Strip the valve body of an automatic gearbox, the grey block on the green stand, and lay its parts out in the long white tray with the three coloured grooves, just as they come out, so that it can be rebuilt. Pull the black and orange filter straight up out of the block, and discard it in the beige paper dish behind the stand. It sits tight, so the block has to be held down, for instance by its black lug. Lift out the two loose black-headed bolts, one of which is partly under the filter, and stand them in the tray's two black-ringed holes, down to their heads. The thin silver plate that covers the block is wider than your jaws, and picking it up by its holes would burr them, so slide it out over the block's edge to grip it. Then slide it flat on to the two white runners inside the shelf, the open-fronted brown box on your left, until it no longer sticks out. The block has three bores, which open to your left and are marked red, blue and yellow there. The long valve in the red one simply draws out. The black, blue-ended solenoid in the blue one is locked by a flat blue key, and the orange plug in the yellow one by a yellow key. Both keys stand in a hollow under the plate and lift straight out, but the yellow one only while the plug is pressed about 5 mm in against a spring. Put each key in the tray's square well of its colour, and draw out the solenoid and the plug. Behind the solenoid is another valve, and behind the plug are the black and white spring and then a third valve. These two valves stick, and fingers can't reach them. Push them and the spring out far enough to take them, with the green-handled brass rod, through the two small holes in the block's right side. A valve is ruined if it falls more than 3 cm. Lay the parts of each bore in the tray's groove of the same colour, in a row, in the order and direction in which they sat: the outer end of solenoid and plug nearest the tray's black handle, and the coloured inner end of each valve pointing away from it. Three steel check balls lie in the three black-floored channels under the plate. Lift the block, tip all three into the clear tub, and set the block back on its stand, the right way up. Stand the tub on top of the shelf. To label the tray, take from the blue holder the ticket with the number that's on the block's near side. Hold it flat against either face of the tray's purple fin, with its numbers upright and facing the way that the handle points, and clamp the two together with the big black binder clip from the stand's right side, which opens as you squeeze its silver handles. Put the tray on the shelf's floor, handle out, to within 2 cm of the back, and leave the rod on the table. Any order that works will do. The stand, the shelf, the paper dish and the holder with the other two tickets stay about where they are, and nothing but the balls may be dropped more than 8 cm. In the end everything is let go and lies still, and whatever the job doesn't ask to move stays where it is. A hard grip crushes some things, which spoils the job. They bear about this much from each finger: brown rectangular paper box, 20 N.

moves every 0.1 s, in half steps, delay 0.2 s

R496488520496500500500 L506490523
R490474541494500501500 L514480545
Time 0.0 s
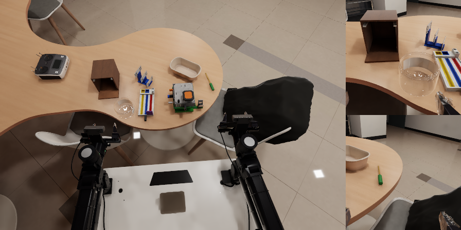C562 R567695358503512599600494498088 L417699347501519598600502498088

R476458524492500503500 L537466539506500499500
R462450497490500505500 L558454525514498497500
R462470477478504504500 L567468514510496497500
R482494480480506500500 L535478509506492497500
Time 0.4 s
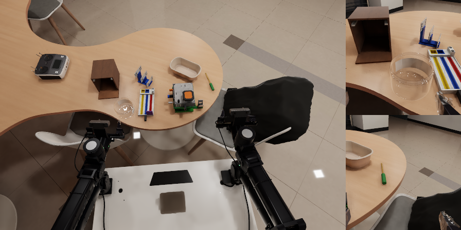C562 R561689361500518598600495501088 L425697352505520598600503494088

R483502493478506500500 L536476503506492497500
R470502501476504502500 L554480501506496497500
R458496502476504504500 L568482498504498496500
R474496502482506502500 L546482500506494495500
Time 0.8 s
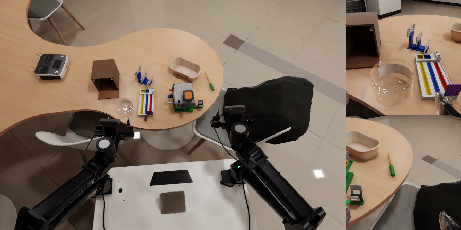C562 R554689359500535594600495501088 L438696352505519598600504494088

R475498506482506502500 L546484502507494493492
R467498511478504504500 L558488503504496494492
R457498514476502504500 L572484502504498494495
R469500509482502502500 L548486502504496494500
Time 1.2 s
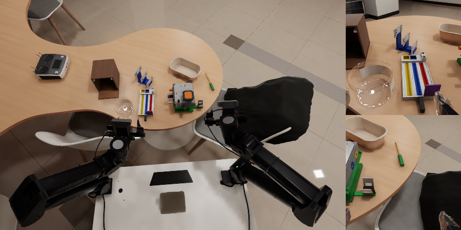C562 R547689361502548587600496500088 L450695352506518598600504493081

R467502509482502504500 L548492504504496494492
R461500511478502504500 L560498507502496494492
R453498514474502504500 L572498508502498494500
R467500507480502502500 L548496506502498494500
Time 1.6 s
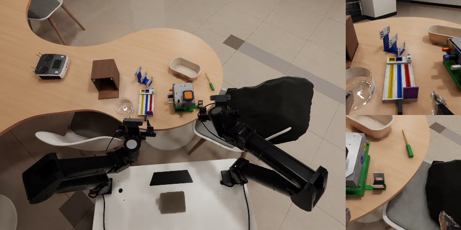C562 R541689363502558581600497500088 L460695353506517598600504493074

R467504507480502502500 L547500510502498494492
R461502511478500502500 L559506513502498496492
R452502516474500504500 L571510514
R469502509480500502500 L547504510
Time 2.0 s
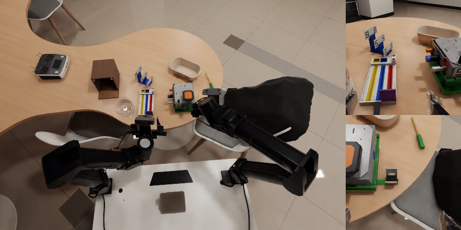C562 R532690366501571571600498500088 L473697355508517598600503492067

R469504515480502502494 L545506514504498494491
R464504527478502500494 L557512519504498494491
R455506534474502502500 L569516520502500496495
R470504522480500500500 L547508514
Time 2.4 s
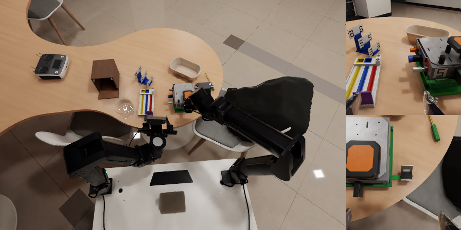C562 R524690371500580560600500500083 L485700358509516598600501491058

R474504520482500500500 L545510514502498498485
R474504528482500500500 L555516519502498498485
R469506534482502502500 L564520522502500498492
R478504522486500501500 L545512516
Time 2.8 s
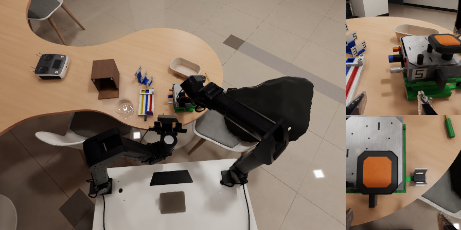C562 R519691376500586551600500500082 L494703360509515598600501491045

R487502515490500499495 L539510513502500498489
R491502511492500499495 L537508513502500498489
R493502509492500499500 L535510511500500500494
R495500508494500499500 L529506509
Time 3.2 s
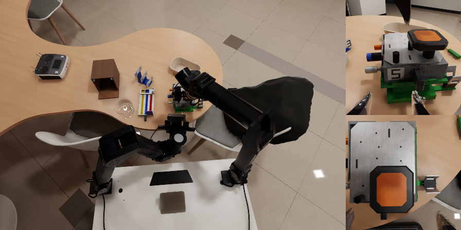C562 R515693381500589545600501499078 L503706363510515598599500490034

R496498506 L524506506
L514506503
L512504503500498500495
L512502505500498498495
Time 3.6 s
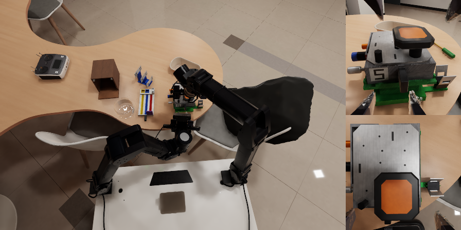C562 R514693382500590543600501499078 L507708365510515598599500489034

L512504505
L512504505
L512504505
L508502503
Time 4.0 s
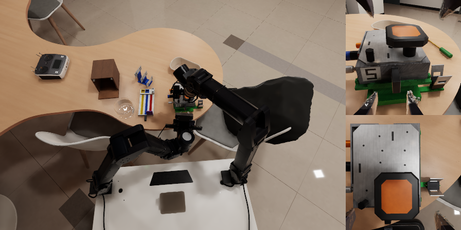C562 R514693382500590543600501499078 L510709366511515598599500489030

hold
hold
hold
hold
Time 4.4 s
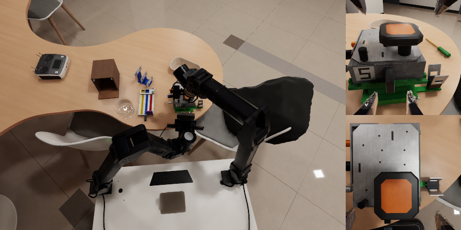C562 R514693382500590543600501499078 L511709366511515598599500489030

hold
hold
hold
R499514510 L499504508506496501500
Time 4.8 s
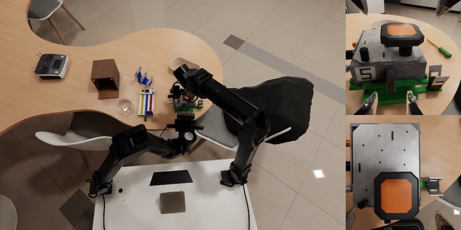C562 R514693382500590543600501499078 L511709366510515598600500490030

R500528520 L499508516510490501500
R498538524 L496510524512484499500
R498538520 L496506528514480499500
R497524514 L494502522510486499500
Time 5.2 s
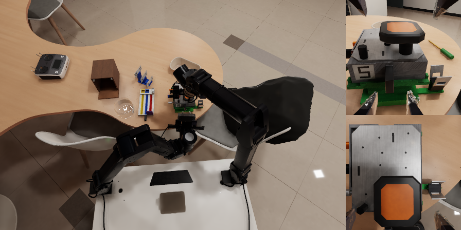C562 R514697384500591542600501499078 L512711368505510599600500495030

R495518508 L494500520506492501500
R498514504 L496496522506496501500
R500516504 L498500524504496500500
R500514504 L498500522504496500500
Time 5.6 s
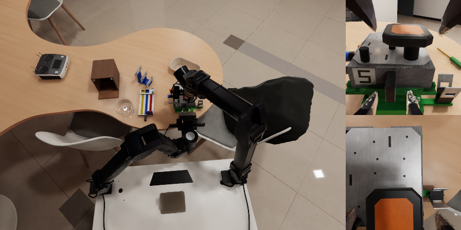C562 R514700386500590543600501498078 L511712372498505600600499502030

R498510502 L498498518
R498506502 L496498518
R498504502 L498498518
R498504500 L501498516
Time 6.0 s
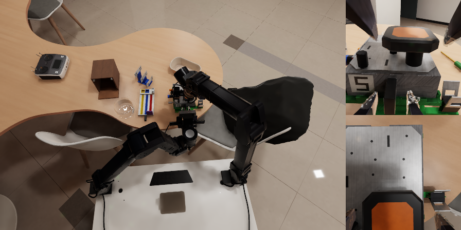C562 R515701386500590543600501498078 L511712375495504600600499505030

R498502500500498500460 L503500510
R498502500500498500460 L504500504
R500502500500498500460 L504500502
R500502500500498500460 L504500502
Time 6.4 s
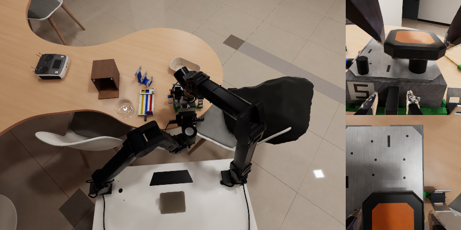C562 R514702387500590543600501499054 L510712377495503600600498505030

R500502500500500500460
R500502500500500500460
L502500502500502502471
L502500500500502502471
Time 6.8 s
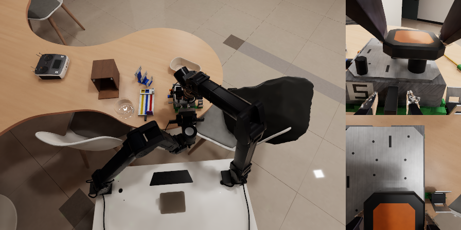C562 R514702387500590543600501499054 L511712377495503600600499505030

L500500500500500502485
L502500500500502500492
L502500500500502500492
L502500500500502500492
